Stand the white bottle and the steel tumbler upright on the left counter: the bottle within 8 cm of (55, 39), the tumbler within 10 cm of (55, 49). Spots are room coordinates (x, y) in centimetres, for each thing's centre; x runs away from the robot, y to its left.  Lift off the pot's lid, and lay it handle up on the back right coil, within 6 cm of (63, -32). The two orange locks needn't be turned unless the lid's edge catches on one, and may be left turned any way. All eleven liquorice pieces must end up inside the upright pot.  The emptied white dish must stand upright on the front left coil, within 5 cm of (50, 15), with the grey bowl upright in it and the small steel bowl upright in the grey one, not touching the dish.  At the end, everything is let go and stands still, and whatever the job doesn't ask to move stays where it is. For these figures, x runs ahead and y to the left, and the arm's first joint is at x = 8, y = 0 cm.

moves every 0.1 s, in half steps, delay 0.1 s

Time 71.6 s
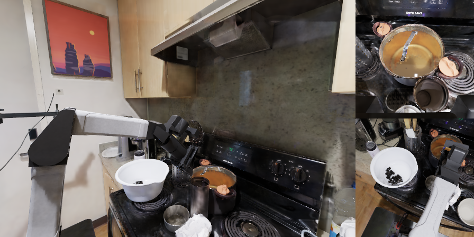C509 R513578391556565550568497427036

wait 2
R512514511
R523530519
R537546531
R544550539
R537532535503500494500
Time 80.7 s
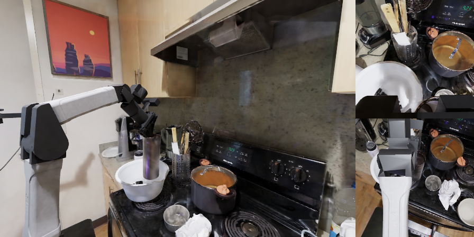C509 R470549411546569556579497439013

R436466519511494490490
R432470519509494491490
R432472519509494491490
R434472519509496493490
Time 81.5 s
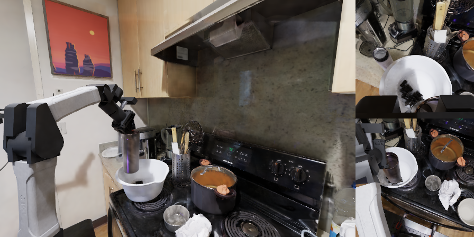C509 R442548421537567564588497453013

R436476521507494493490
R439476524505494495490
R437480529505494495490
R438486533503494495490
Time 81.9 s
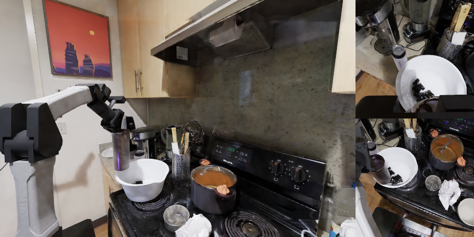C509 R428546425531565569592497461013

R440496530501496494490
R438498535499494494490
R438500535499494494490
R440498534501494496490
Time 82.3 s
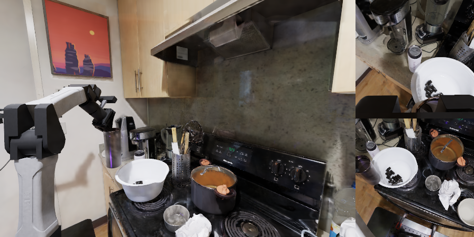C509 R415546431525565572595497469013

R440502536501494496490
R441506540501492494490
R445508542501492494490
R452520549501492494490
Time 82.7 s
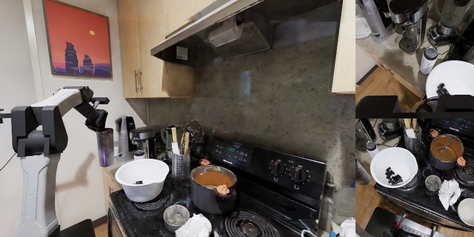C509 R402548437519565574597497477013

R459528556501490496490
R466530563503490495490
R478534574508488497490
R483534581512486498490
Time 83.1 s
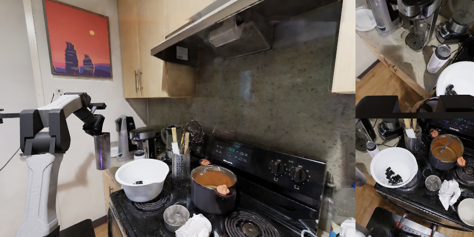C509 R395556443517568572598495482013

R487534582512484498490
R495546583510484499490
R505562584508484497490
R515568583506486497490
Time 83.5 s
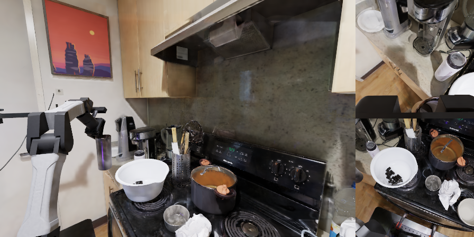C509 R391562452510566575599496490013

R525568581506488497490
R525564583508488497490
R523558582508486497490
R523560582508486497490
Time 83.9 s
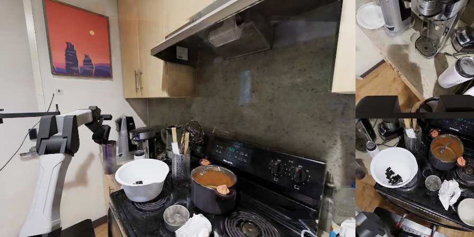C509 R394573462507566575600496495013

R525562581508486497490
R527552581510488499490
R530540585514488498490
R530528589516488500490
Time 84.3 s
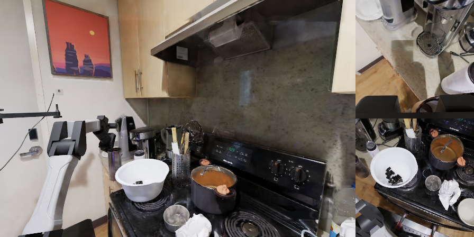C509 R397588470503569572600495500013

R528520587518488500490
R521504568516490500490
R518506556514490498490
R515508548512492498490
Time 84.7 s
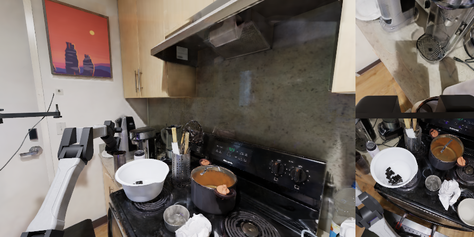C509 R400596479500568573600495504013

R515510548514494498490
R516514544512494498490
R517512538512496498490
R519508536512498498490
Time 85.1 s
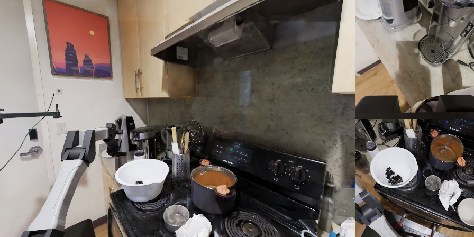C509 R400600482498567574600496507013

R517502534512498498490
R516504532512498496490
R514512530510498497490
R516518528508500497490
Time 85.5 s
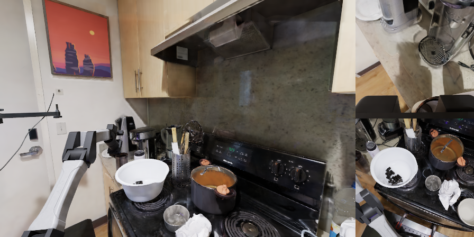C509 R400601484497566575600496507013

R515516524506500497490
R515510522506500497490
R515502520508500497490
R515496522508500497490
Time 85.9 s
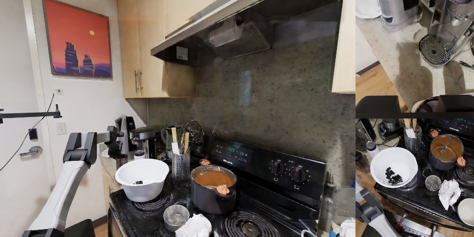C509 R400604484498567575600496507013

R515492522508500499490
R515494520508500499490
R515492518508500499490
R512490515508500499490
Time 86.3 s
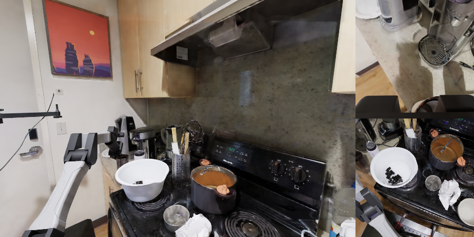C509 R401605485498566575600495507013

R506490511
R499494506
R494498501
R494500499
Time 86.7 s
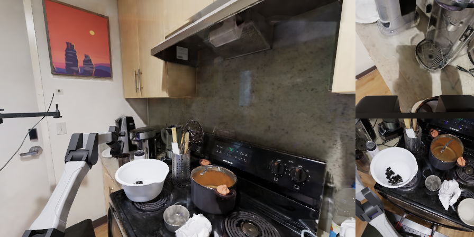C509 R403603487498563577600495507013

R496500499
R496500499
R495500497
R496500499
R496500499
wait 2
R500510498
R500518498
R500518498498500500521
R500520498498500500521
R501520494496500499520
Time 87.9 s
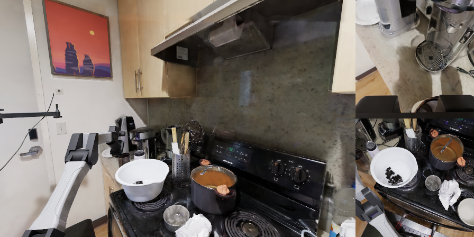C509 R403603488498562578600495507023

R501526490494500499500
R502530484490500499500
R502532482490500499500
R502532482488500500500
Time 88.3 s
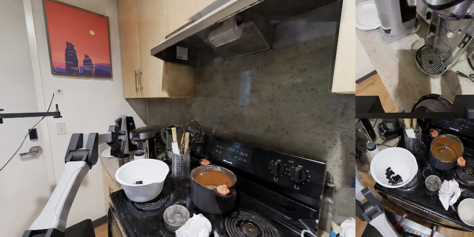C509 R402601489498560580600495507034

R500508474490500499500
R502474471492500499500
R502446453492500499500
R502414439
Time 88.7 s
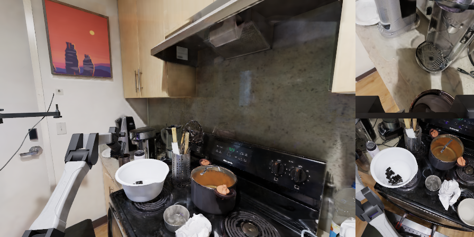C509 R403604488498562578600494507034

R515390415496504501500
R528370405502508500500
R551394416504514499500
R570426434506520499500
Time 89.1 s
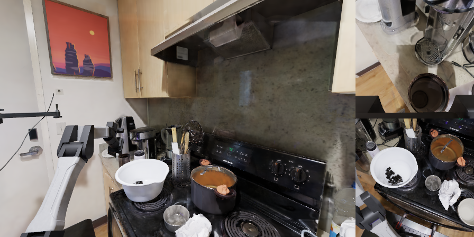C509 R404593477498564577600494507034

R590462451506528497500
R606484459506532497500
R606480463508534497500
R599462468514532498500
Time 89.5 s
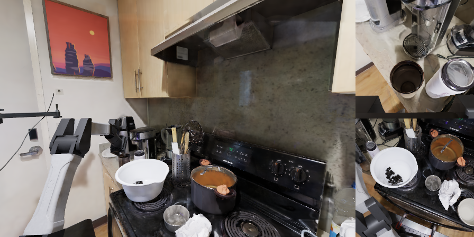C509 R415592468506566575600493498034

R595442473520532497500
R595434473522532497500
R593436473522532495500
R595446471520534495500
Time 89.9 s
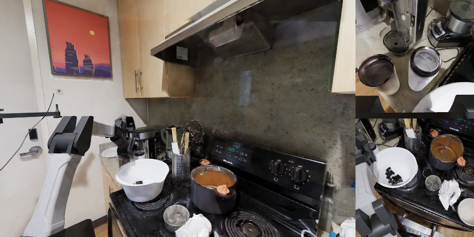C509 R429591462516564575599491486034

R597454469518534496500
R594458467516532496500
R598456465516532496500
R598454465518532496500
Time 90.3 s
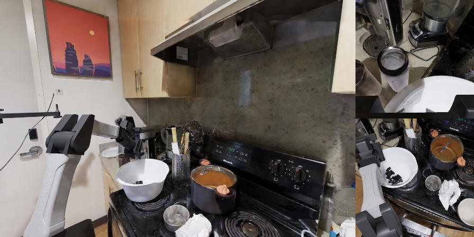C509 R443591457528562574596490473034

R594452465518532496500
R594452463518532496500
R594452463518532496500
R592454461516532496500
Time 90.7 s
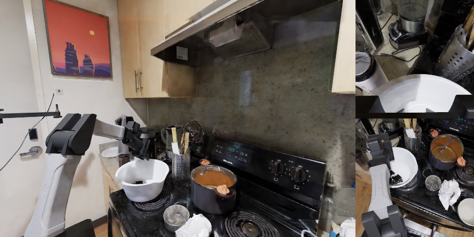C509 R457590452538559571591490460034

R594456461515532494500
R594456461515532494500
R589458460515532494500
R591458457515532494500
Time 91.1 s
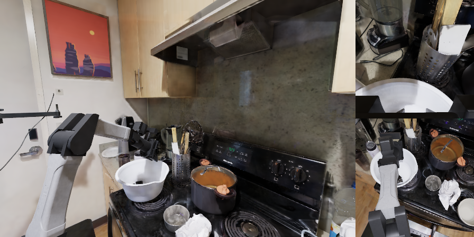C509 R471589446548557567585489448034

R593458457515532494500
R591456457515532494500
R593458457515532494500
R591460457515532494500
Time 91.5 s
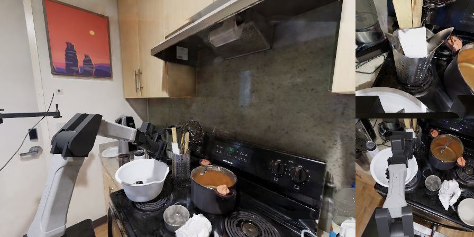C509 R485588440557554562577489438034

R589462460515530494500
R592462461515532494500
R594466463513532494500
R594468467513532492500
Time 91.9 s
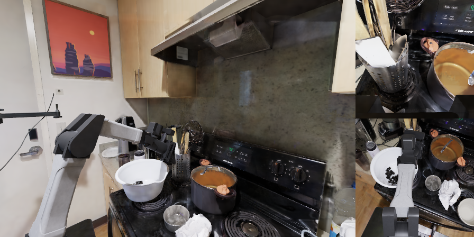C509 R498586433565551555569491428034

R599470470513532492500
R601478470511532494500
R599486468511530494500
R596488467509530495500
